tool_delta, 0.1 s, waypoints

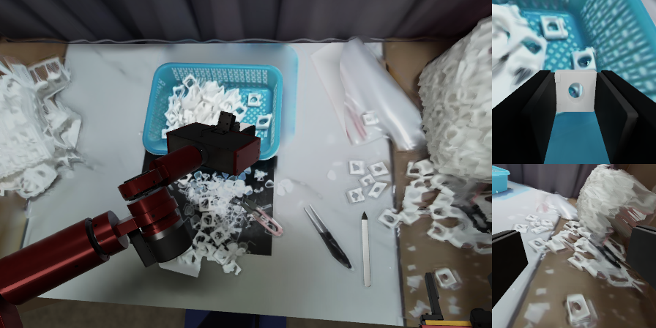R 300 527 -65, 4 35 94, 96 -28 6, 78. L -50 597 220, 45 72 53, 89 -30 -35, 26. Camera 647, -7 97 24, 100 7 0

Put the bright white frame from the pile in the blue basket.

R500500500500500500499 L497497506499500500474
